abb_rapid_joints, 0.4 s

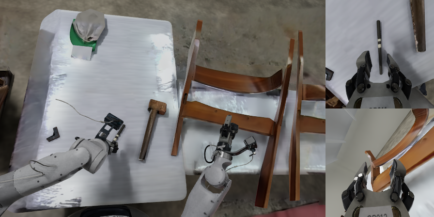R joints -92 -93 121 -114 -38 1 18, 494 -455 202, 93 -32 15, -8 -61 -79, 66. L joints 51 -63 -30 -112 49 35 -74, 421 36 61, 46 -25 -85, -47 -88 0, 44. Camera 148 8 951, 44 -20 -88, -2 -98 21
T_ROB_R: MoveAbsJ [-91.9,-92.9,121.0,-113.8,-38.0,1.1,17.7], vmax, fine, tool0;
T_ROB_R: g_MoveTo 65.9;
T_ROB_L: MoveAbsJ [51.1,-62.5,-29.6,-111.5,48.9,35.2,-73.7], vmax, fine, tool0;
T_ROB_L: g_MoveTo 44.0;

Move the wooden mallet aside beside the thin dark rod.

T_ROB_R: MoveAbsJ [-90.9,-93.7,122.6,-113.2,-36.1,1.6,17.2], vmax, fine, tool0;
T_ROB_R: g_MoveTo 64.9;
T_ROB_L: MoveAbsJ [47.5,-61.2,-28.6,-113.9,46.6,37.4,-75.8], vmax, fine, tool0;
T_ROB_L: g_MoveTo 44.7;
